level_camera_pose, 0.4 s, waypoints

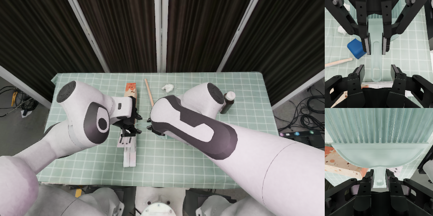R -42 706 218, -58 82 -1, 0 -2 -100, 21. L -94 708 215, 46 89 0, 0 0 -100, 48. Camera 915, 0 93 38, 100 -1 0
R489676304442582499500498400021 L476677304546589500500500400048

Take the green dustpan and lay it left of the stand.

R489676304442581499500498400000 L477677304546589500500500400048
